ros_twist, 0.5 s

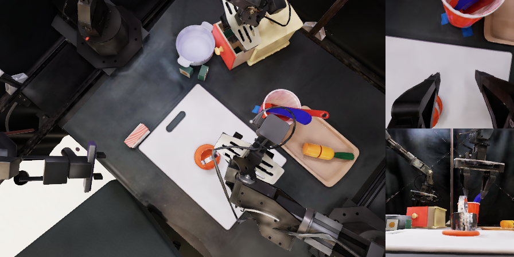R 9 -65 116, 49 8 -87, 17 -99 1, 47. L 226 177 73, 12 21 -97, 34 91 24, 20. Camera -106 10 705, 8 10 -99, 66 -75 -2

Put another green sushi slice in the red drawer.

right_twist: {linear: {x: 0.000, y: 0.000, z: 0.000}, angular: {x: 0.00, y: 0.00, z: 0.00}}
right_gripper: {position: 0.047}
left_twist: {linear: {x: 0.000, y: 0.000, z: 0.001}, angular: {x: 0.00, y: 0.00, z: 0.00}}
left_gripper: {position: 0.031}
